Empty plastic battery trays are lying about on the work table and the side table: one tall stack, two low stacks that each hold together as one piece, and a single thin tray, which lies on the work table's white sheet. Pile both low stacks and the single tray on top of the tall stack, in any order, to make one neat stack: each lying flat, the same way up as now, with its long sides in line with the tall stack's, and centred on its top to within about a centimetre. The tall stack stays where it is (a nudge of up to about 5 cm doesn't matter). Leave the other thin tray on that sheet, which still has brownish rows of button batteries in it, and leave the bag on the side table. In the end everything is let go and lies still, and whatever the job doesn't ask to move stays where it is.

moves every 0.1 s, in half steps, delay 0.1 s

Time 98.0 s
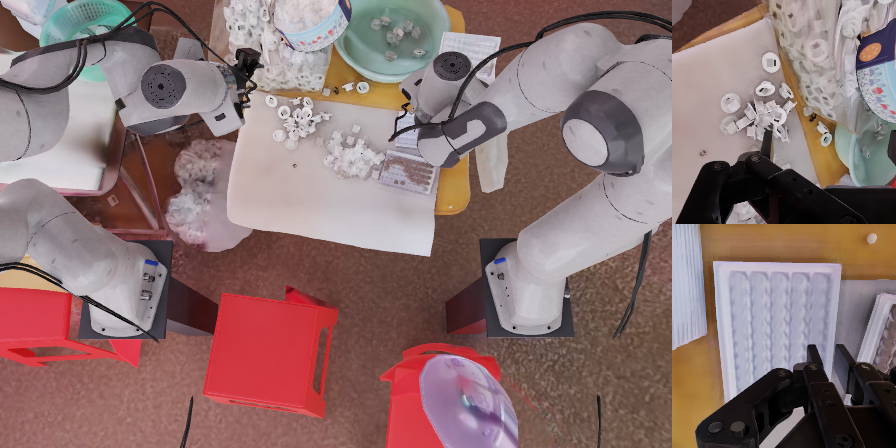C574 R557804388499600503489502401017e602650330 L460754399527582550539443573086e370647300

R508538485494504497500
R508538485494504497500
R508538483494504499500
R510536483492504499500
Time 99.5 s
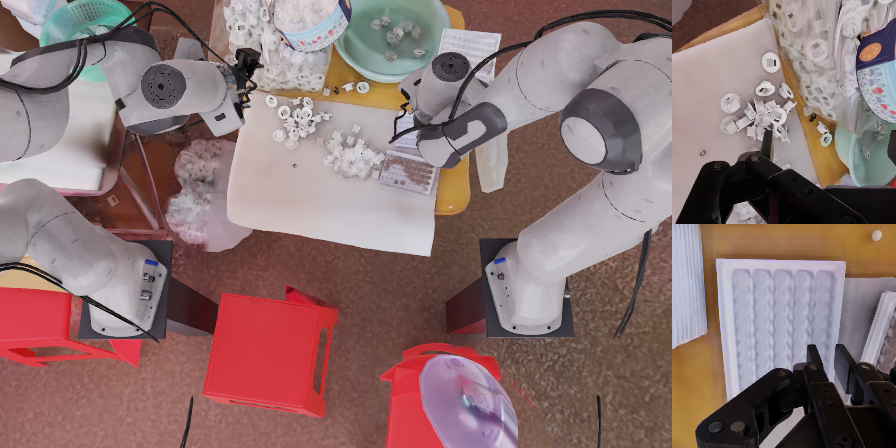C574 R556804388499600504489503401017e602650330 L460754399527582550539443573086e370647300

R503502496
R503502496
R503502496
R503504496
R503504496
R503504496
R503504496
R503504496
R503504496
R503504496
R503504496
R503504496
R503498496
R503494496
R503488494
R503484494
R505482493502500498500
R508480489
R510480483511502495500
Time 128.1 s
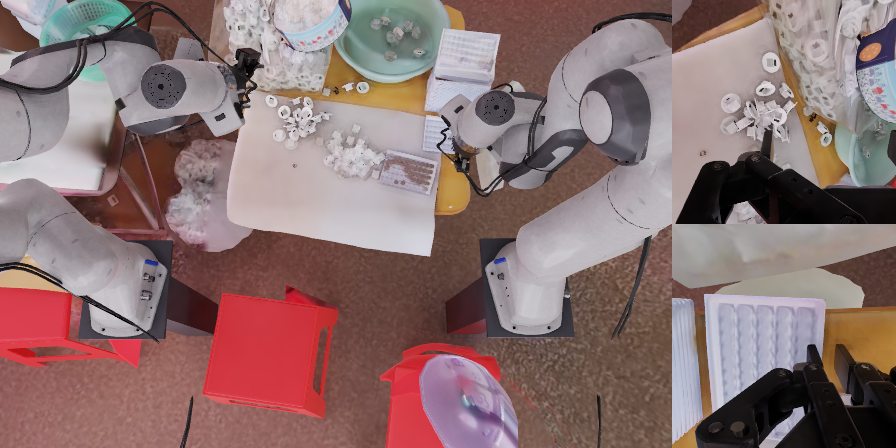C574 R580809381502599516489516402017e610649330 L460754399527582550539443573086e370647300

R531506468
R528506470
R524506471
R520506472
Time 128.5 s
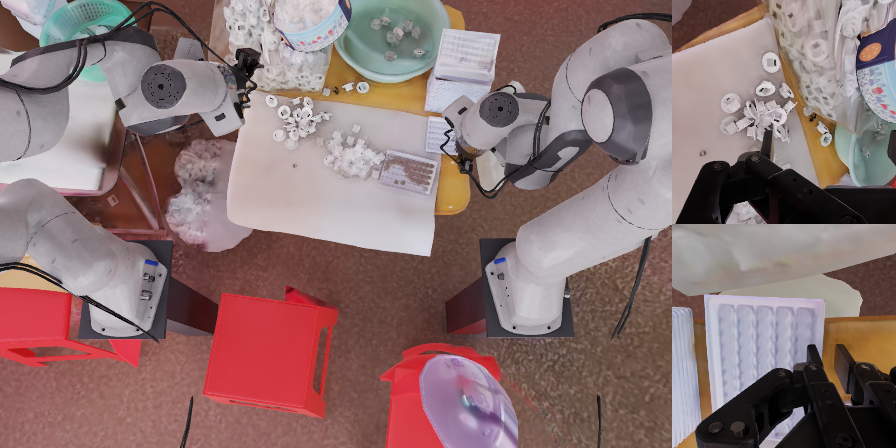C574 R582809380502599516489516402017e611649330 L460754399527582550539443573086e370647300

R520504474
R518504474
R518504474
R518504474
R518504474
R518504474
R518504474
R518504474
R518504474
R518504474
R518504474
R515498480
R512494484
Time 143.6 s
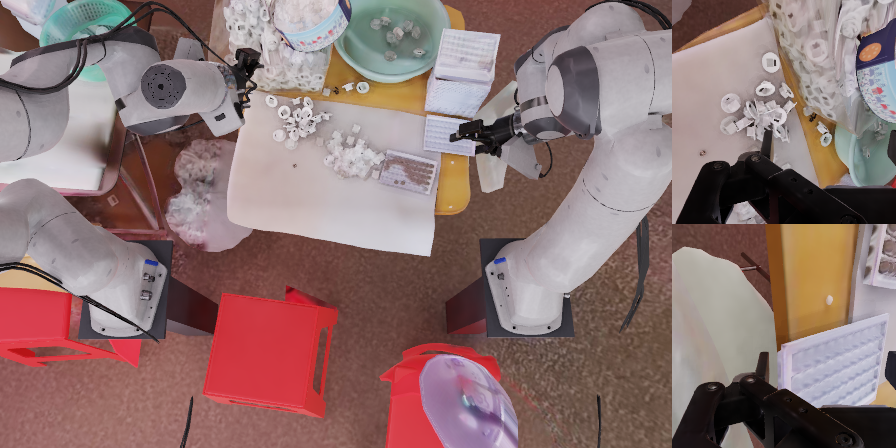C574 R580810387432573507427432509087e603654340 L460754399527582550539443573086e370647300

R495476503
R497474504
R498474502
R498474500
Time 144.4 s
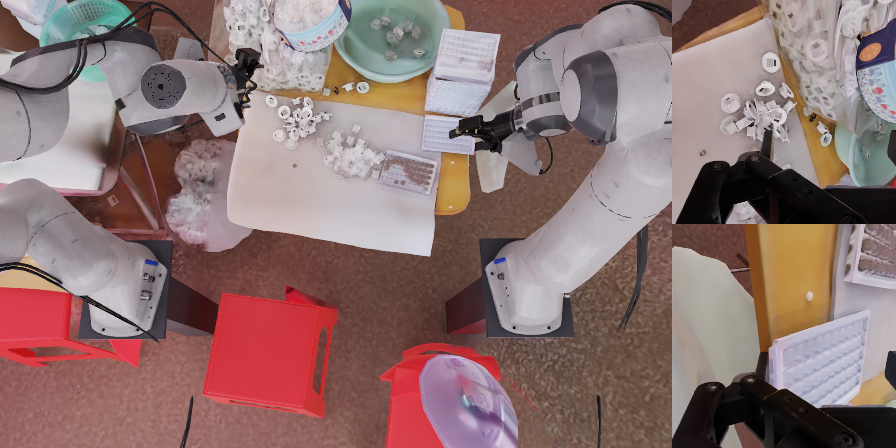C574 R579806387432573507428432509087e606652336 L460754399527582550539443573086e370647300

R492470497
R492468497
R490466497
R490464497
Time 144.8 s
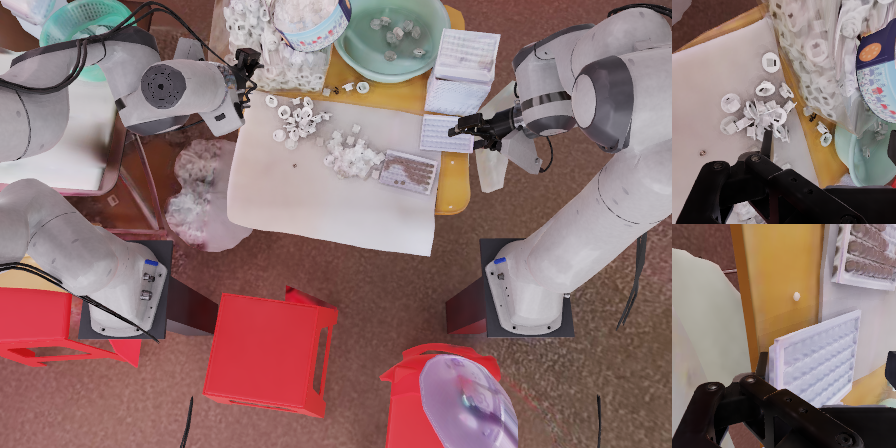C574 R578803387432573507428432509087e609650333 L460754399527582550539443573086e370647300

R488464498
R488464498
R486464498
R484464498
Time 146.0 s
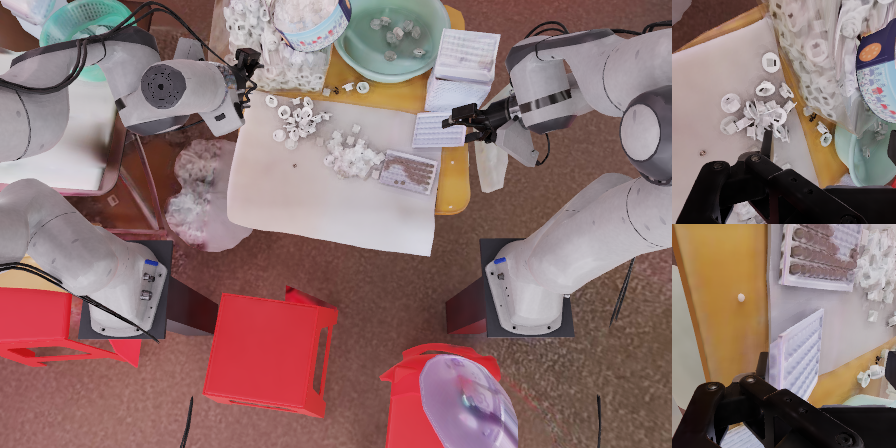C574 R572792387432573507428431510087e621647320 L460754399527582550539443573086e370647300

R488478498
R490480499
R494484499
R498488500
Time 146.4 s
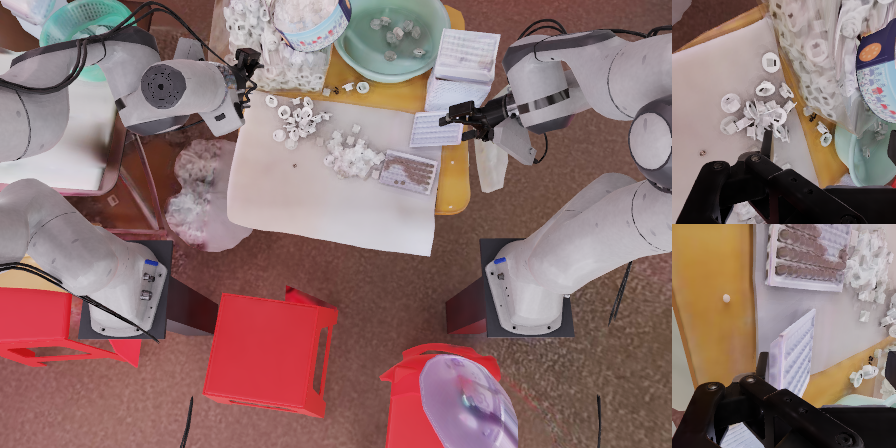C574 R570790388431572507428431510087e623647318 L460754399527582550539443573086e370647300

R500492500
R500494498
R502494498
R502494500
R500494500
R500494500
R500494500
R500494500
R500494500
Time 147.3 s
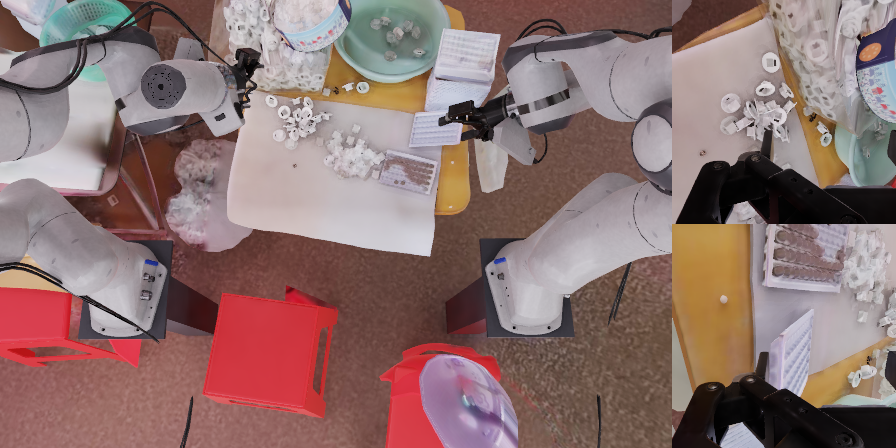C574 R569789387431573507428431510087e623647317 L460754399527582550539443573086e370647300

R500492500
R500494500
R502496500
hold
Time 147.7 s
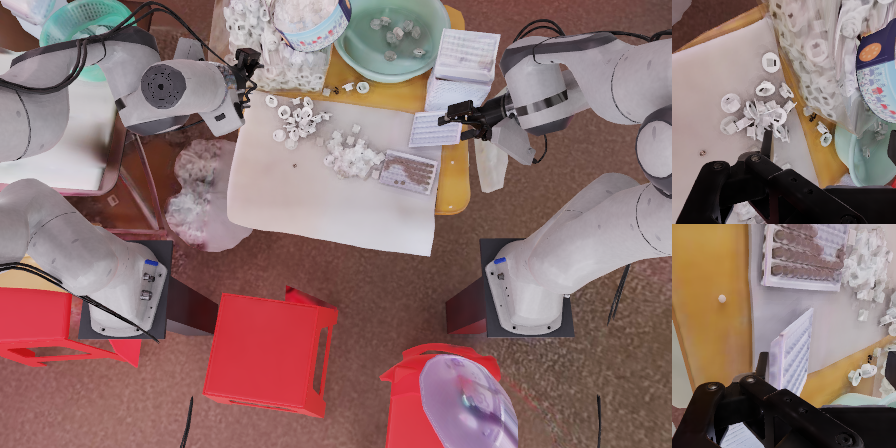C574 R569788387432573508427432510087e624647316 L460754399527582550539443573086e370647300

hold
hold
hold
hold
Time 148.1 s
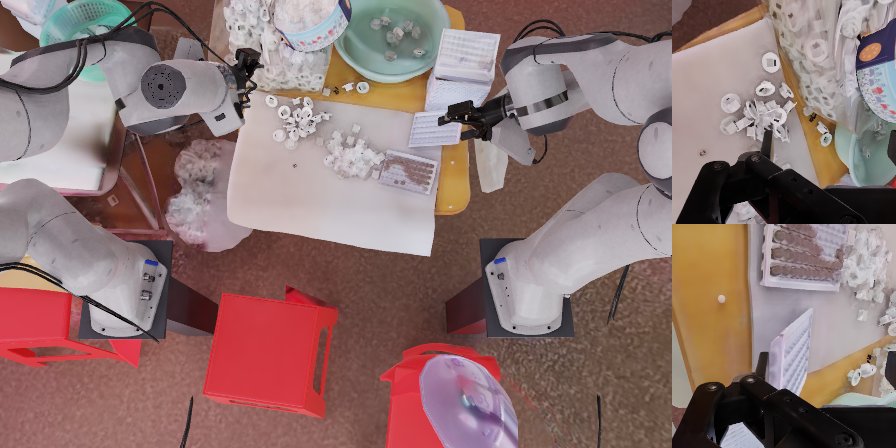C574 R569788387432573508427432510087e625647315 L460754399527582550539443573086e370647300

hold
hold
hold
hold
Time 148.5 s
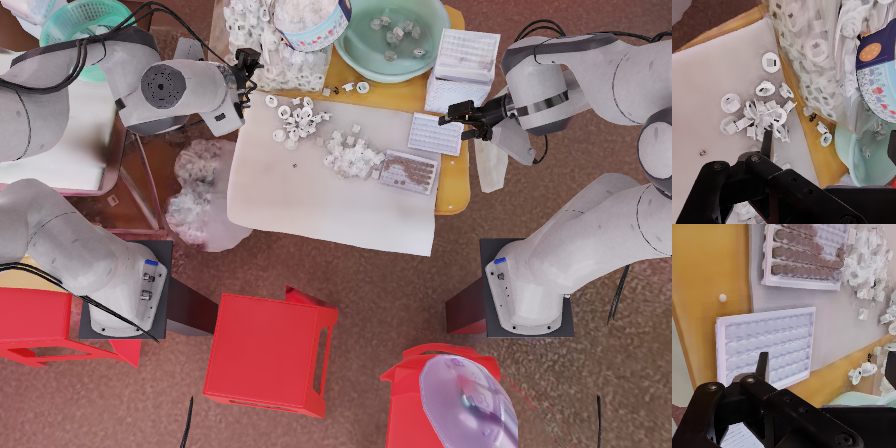C574 R569788387433573508427432510087e625647315 L460754399527582550539443573086e370647300

hold
hold
R500504502502506502496
R499508504502510502500
R501514506501520504489
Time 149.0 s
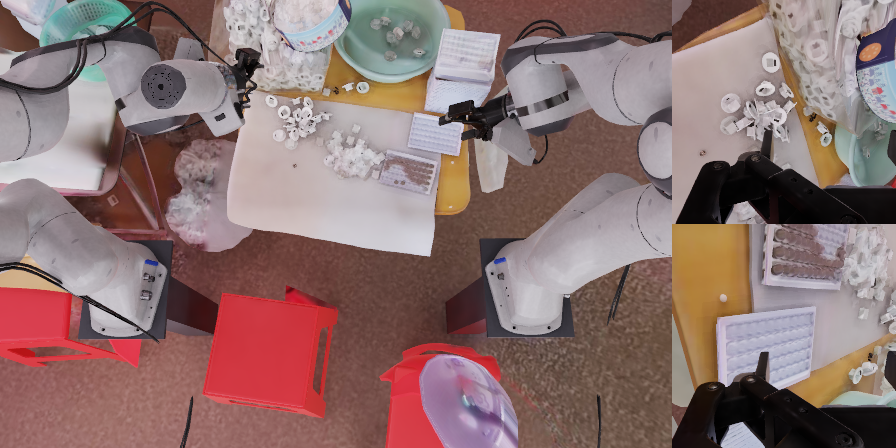C574 R569788387432573509428432511085e624647315 L460754399527582550539443573086e370647300

R501522508503524505493
R501528510505528505487
R503532510506528503493
R501534510504526503489
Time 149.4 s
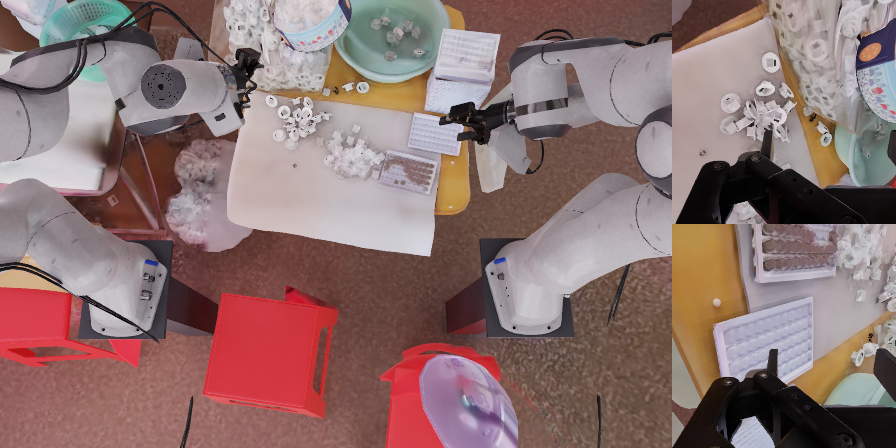C574 R570790388431570519433429521071e624647316 L460754399527582550539443573086e370647300

R500532512504524501494
R498530512504518501493
R494528511504514499500
R490530511502508498500
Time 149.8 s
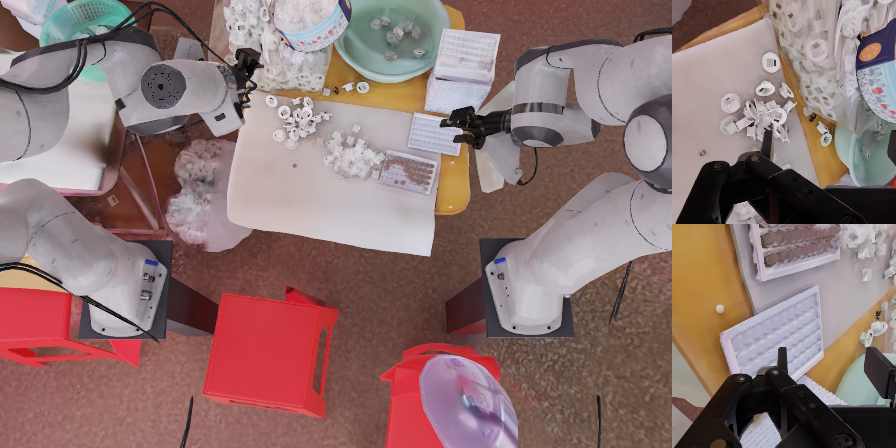C574 R570793389433569528438427529061e620647319 L460754399527582550539443573086e370647300

R484530512
R482532514
R479532517
R479532519
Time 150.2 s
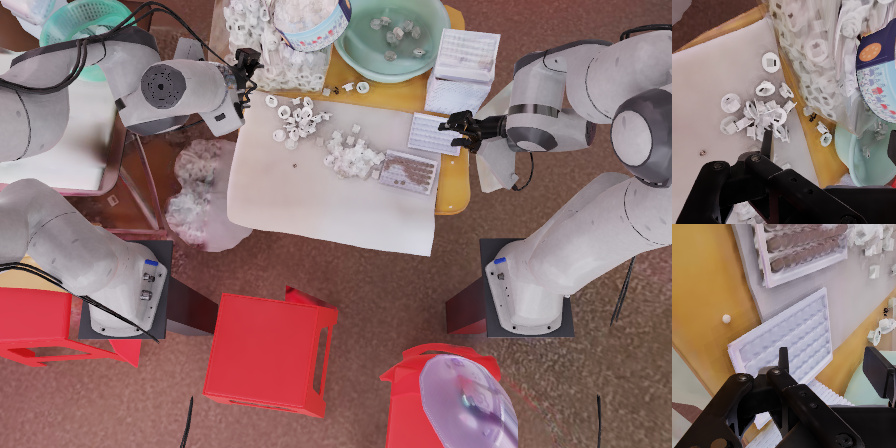C574 R569796388434569530439428532060e617647322 L460754399527582550539443573086e370647300

R479530521506498499500
R483526522506498499500
R487522520506498499500
R491520521506498499500
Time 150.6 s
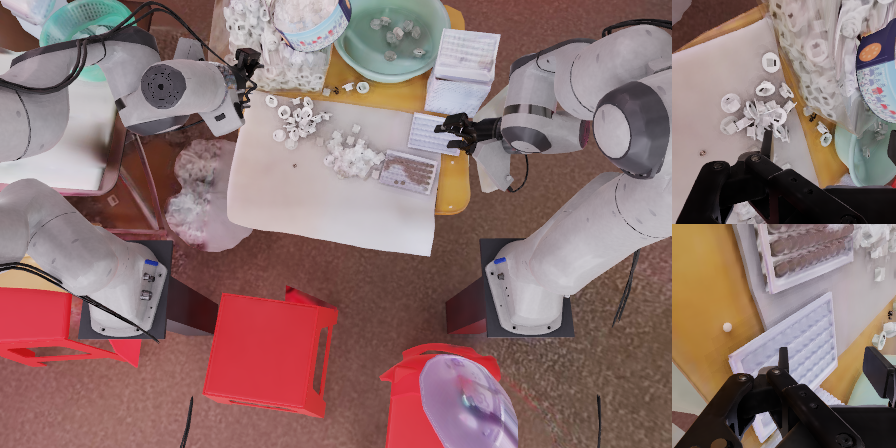C574 R568799388434569529439428532060e613648325 L460754399527582550539443573086e370647300

R491518519506498499500
R491518519506498499500
R491518519506498499500
R491520519506498499500
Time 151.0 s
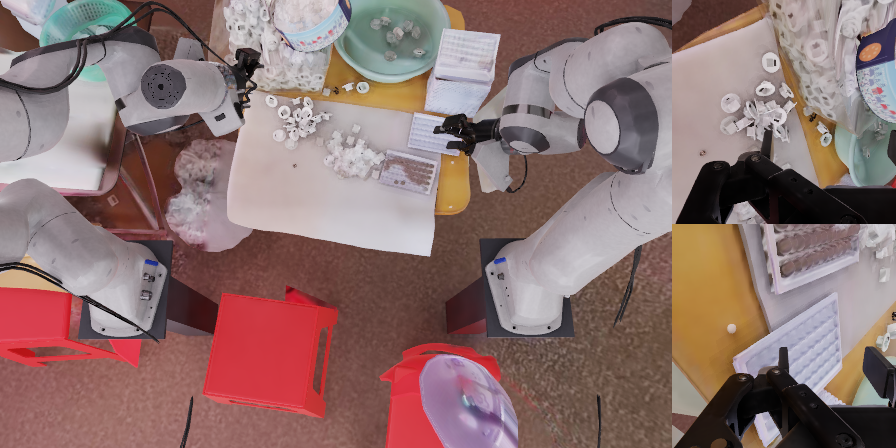C574 R568800388434569529438428532060e610648327 L460754399527582550539443573086e370647300

R491520519506498499500
R493520519506498499500
R493516519506498499500
R493514519506500499500
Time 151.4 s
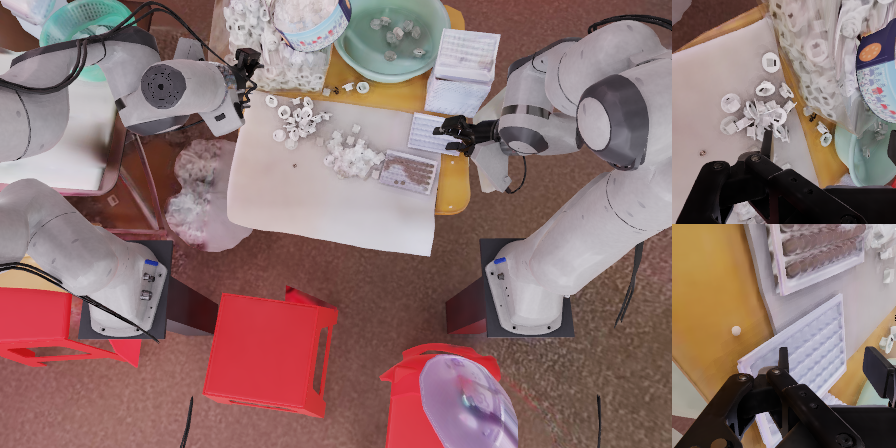C574 R567802388434569529438428531060e609649329 L460754399527582550539443573086e370647300

R493510521506500499500
R493508519506500499500
R491508519506498501500
R493508519506498501500
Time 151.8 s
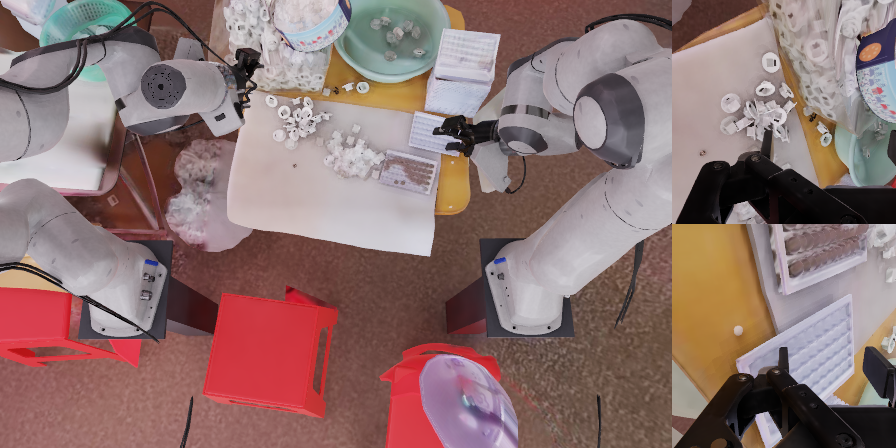C574 R568802388434569529438428532060e608649329 L460754399527582550539443573086e370647300

R493508519506498499500
R494508517506500499500
R494508517506500499500
R496508518506500499500
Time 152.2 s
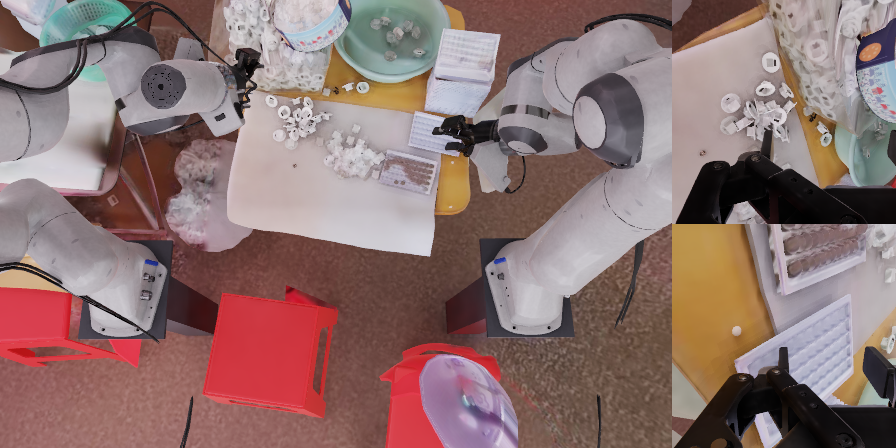C574 R567802389434569529438428532060e608649329 L460754399527582550539443573086e370647300

R496508518506498499500
R496508518506498499500
R496508518506498499500
R496508518506498499500
R496508518506498499500
R496508516
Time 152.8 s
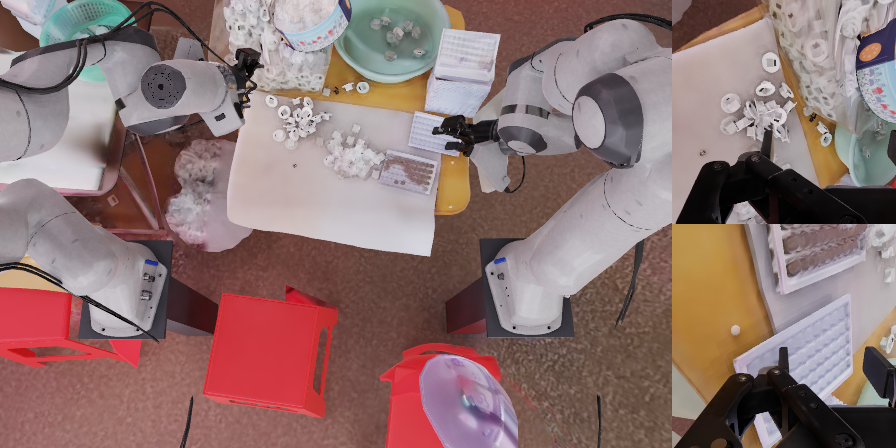C574 R567802389434569529438428531060e607649330 L460754399527582550539443573086e370647300

R498508512
R499508506
R501508504
R502508502
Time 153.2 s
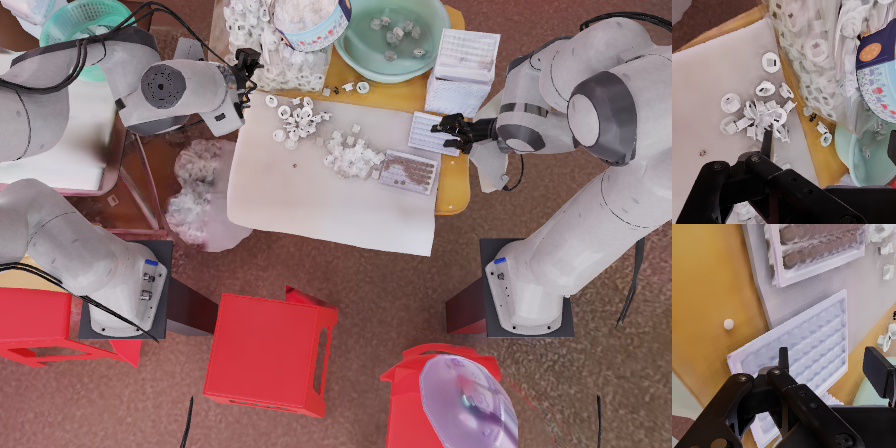C574 R566802391433568530438427529060e606650331 L460754399527582550539443573086e370647300

R502508500
R502508500
R502508500
R502508500
R502508500
R502506498
R504506499
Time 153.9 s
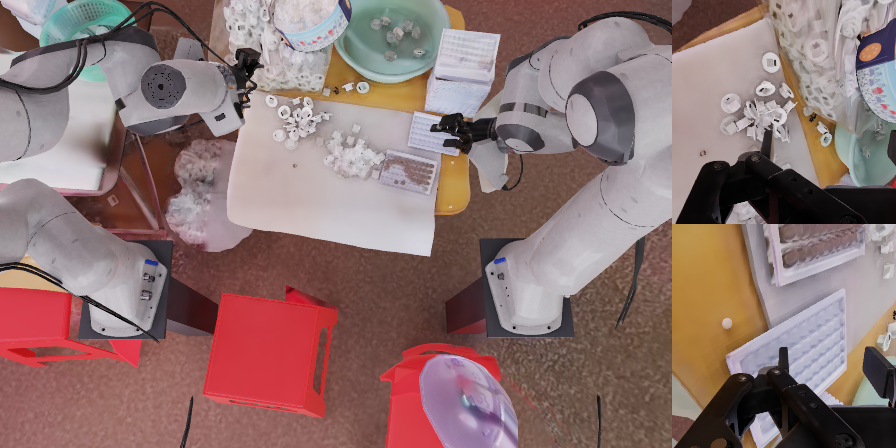C574 R566802391433568530438427529060e606650331 L460754399527582550539443573086e370647300

R504506499
R504506499
R508506497
R512506498
R519506496
R525506495
R531508492
R536508491
R540508487
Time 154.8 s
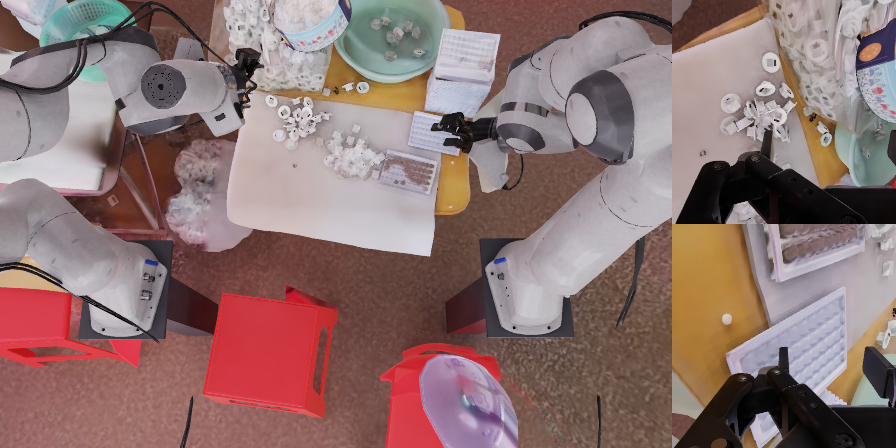C574 R567802392433568531439426529060e606650331 L460754399527582550539443573086e370647300

R543508484
R545508482
R545508478
R546508476
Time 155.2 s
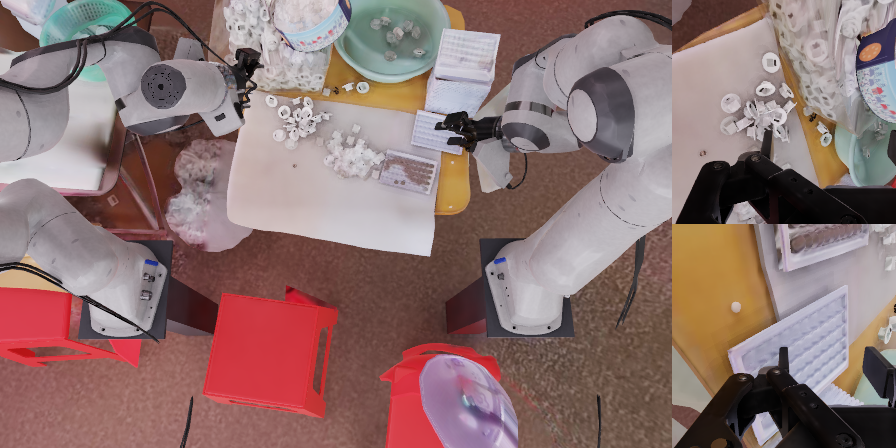C574 R569802392433568531439426529060e607650331 L460754399527582550539443573086e370647300

R546508474
R544506474
R544506474
R538506473
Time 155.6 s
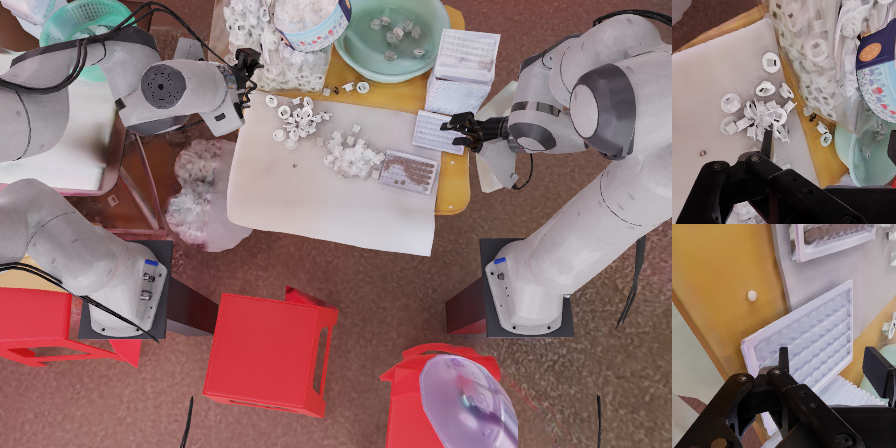C574 R573803392433568531439426529060e608650332 L460754399527582550539443573086e370647300

R538506471
R538506471
R536506471
R536506471
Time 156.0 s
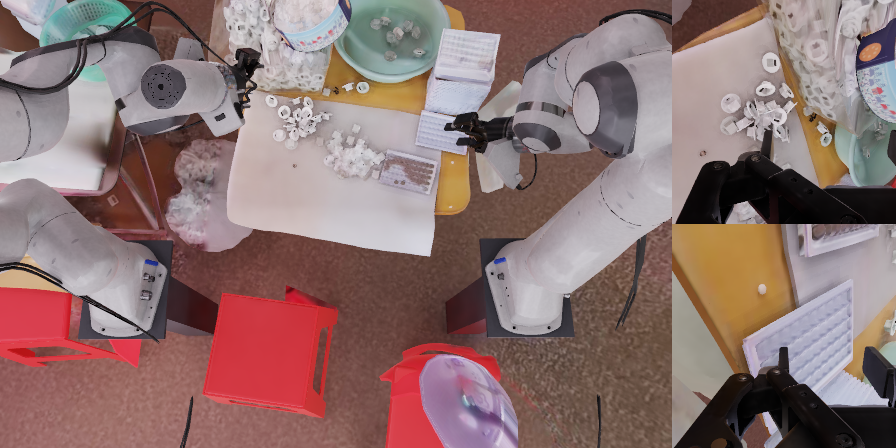C574 R575803392433567531439426529060e609650332 L460754399527582550539443573086e370647300

R534506470
R530506472
R526506471
R524506473
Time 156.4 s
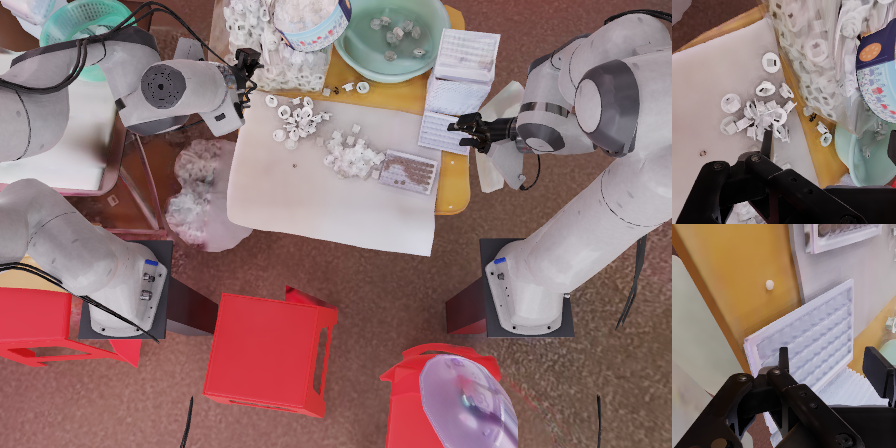C574 R577803392433567532439426529060e610650332 L460754399527582550539443573086e370647300

R524506473
R522506473
R522506473
R522506473
R522506473
R522506473
R522506473
R522506473
R522506473
R522506473
R519502476
R515498478
R513496482
R510492485
R506490487
R503486490
R495486491
R489484492
R481484493
R473484494
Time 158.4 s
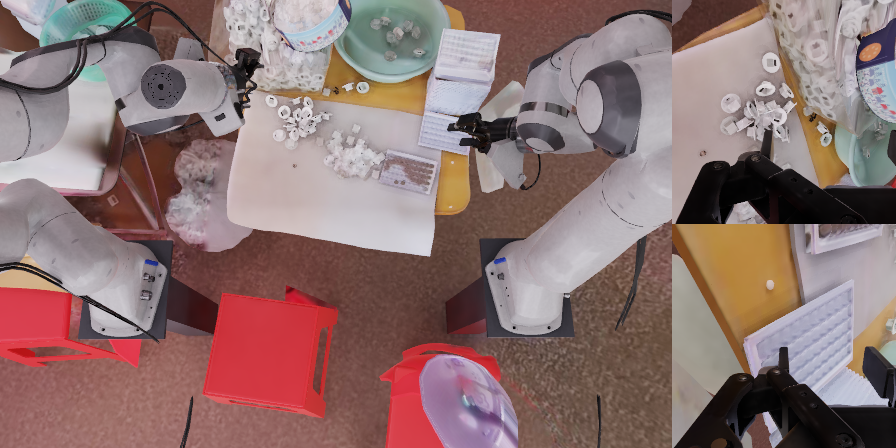C574 R576802392433568531438427528060e610650331 L460754399527582550539443573086e370647300

R470484496
R472486498
R480488499
R486492498
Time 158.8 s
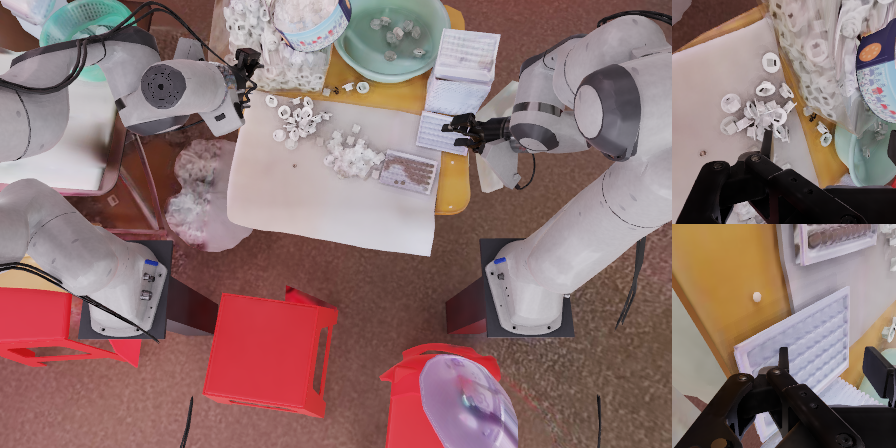C574 R572802391433568530438427527060e609650331 L460754399527582550539443573086e370647300

R494496499
R498498500
R500502500
R500504500
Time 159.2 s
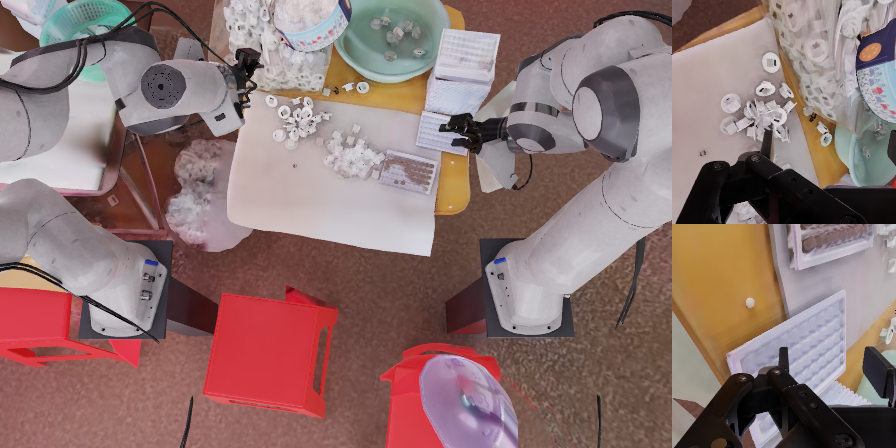C574 R571802391433568530438426528060e608650331 L460754399527582550539443573086e370647300

R500506500
R500508500
R502508498
R505508497
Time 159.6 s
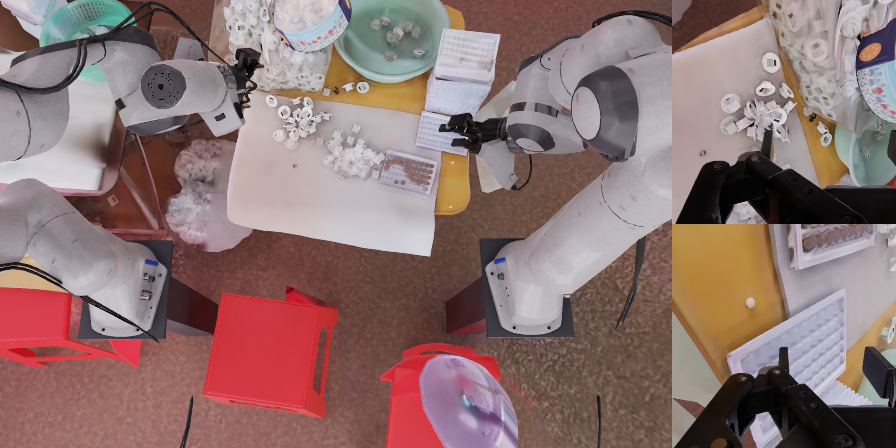C574 R571802391433568531438427528060e608650331 L460754399527582550539443573086e370647300

R509508493
R513508492
R518508488
R522508487
R526508483
R533510482
R537510479
R540510475
R540510473
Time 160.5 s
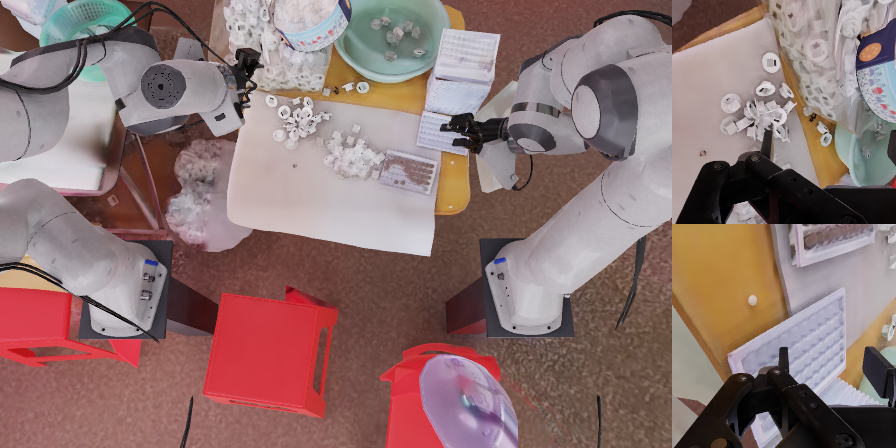C574 R572802391433567531439426528060e608650331 L460754399527582550539443573086e370647300

R541510469
R541512469
R541512467
R537512467
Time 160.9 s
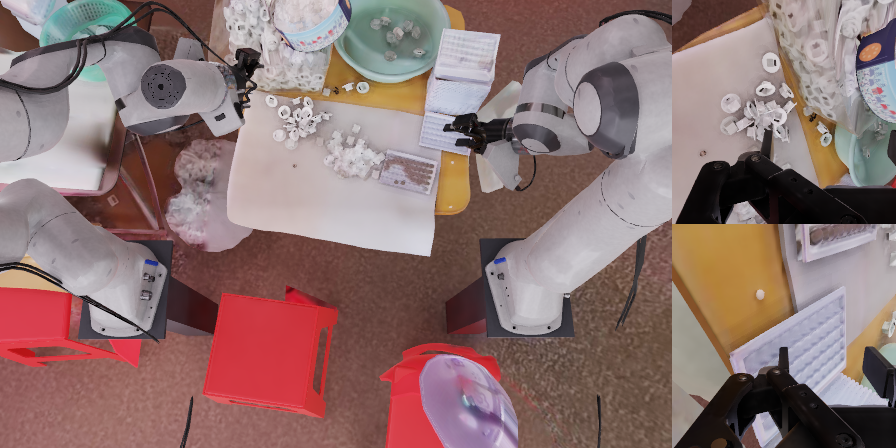C574 R574802391433567532439426528060e609650332 L460754399527582550539443573086e370647300

R533512468
R528510470
R526510469497498495500
R526510469497498495500
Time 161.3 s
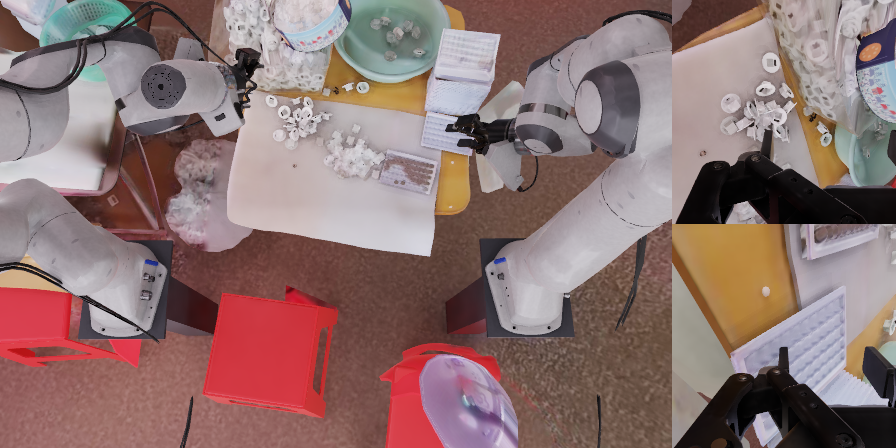C574 R575803391433567532439426528060e610650332 L460754399527582550539443573086e370647300

R526510469497498495500
R524510469497498495500
R524510469495498495500
R524510469495498495500
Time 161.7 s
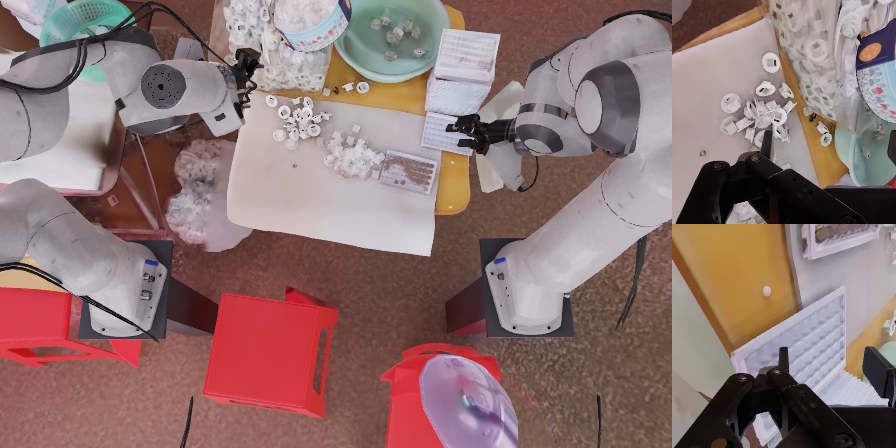C574 R576803391433567532439426528060e610650332 L460754399527582550539443573086e370647300

R524510469495500495500
R524510469495500495500
R524510469495500495500
R524510469495500495500
R500500500500500500500
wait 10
